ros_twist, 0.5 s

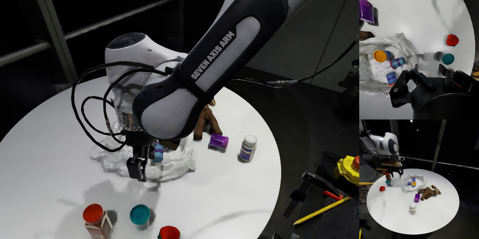R 561 212 112, -3 1 -100, -47 88 2, 73. Camera 254 444 608, 49 -58 -65, -77 -64 0

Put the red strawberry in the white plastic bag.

twist: {linear: {x: -0.115, y: 0.061, z: 0.007}, angular: {x: 0.00, y: -0.01, z: -0.24}}
gripper: {position: 0.073}
